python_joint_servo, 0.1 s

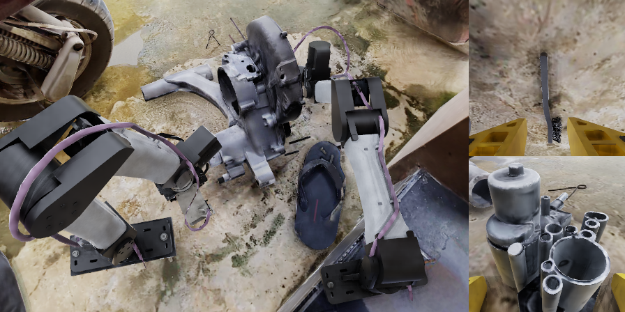R joints -6 184 126 27 -56 -27, 567 2 15, 30 91 -29, 95 -31 0, 94. L joints -54 94 21 -15 -8 106, 161 164 107, 12 9 -99, -61 79 -1, 30. Camera -35 12 899, 33 5 -94, 11 -99 -1
right.servo_j([-0.109, 3.212, 2.199, 0.466, -0.983, -0.475])
right.gripper.move(0.094)
left.servo_j([-0.934, 1.642, 0.375, -0.254, -0.140, 1.854])
left.gripper.move(0.030)

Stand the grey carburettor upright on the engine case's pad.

right.servo_j([-0.097, 3.176, 2.156, 0.481, -0.931, -0.443])
left.gripper.move(0.031)
